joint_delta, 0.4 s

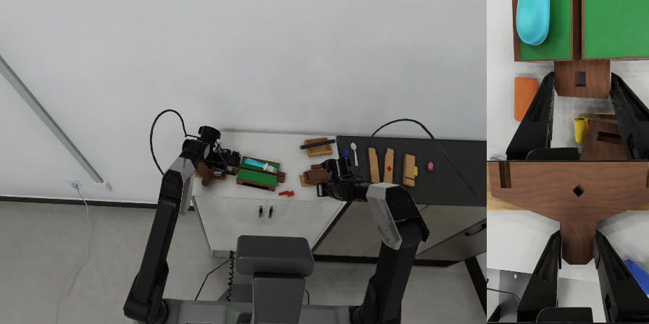R joints 14 115 -66 7 -5 6, 418 -241 23, 50 6 -86, 11 -99 -1, 28. L joints -15 148 -132 47 -33 86, 499 101 24, 19 -62 -76, -91 18 -37, 44. Camera -84 50 927, 56 2 -83, 3 -100 0

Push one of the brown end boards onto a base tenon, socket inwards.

R505484434593502520472 L500500500500500500456
